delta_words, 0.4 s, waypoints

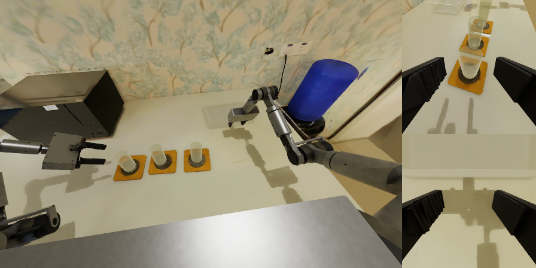R 212 604 612, -7 93 36, 98 0 18, 72. L -447 511 332, 71 65 29, 38 0 -93, 72. Base. Head -8 49. Camera 682, -1 75 66, 100 1 0

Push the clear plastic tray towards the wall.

R right 1 up 5 near 3 tipaway 0 L up 1 near 1 tipaway 0 open 1 B500500500 E500500
